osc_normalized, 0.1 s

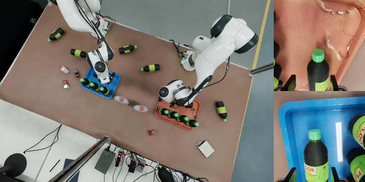R 456 -206 135, -3 -20 -98, 100 -8 -2, 61. L 434 466 126, -10 47 -88, -98 -17 2, 60. Camera 647 178 1193, -16 -5 -99, -36 93 1

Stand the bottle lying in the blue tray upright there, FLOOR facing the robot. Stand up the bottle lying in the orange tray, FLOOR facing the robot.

[-0.003, 0.009, -0.011, 0.000, 0.000, 0.000, -0.35, -0.004, -0.002, -0.012, 0.005, 0.002, 0.004, -0.33]
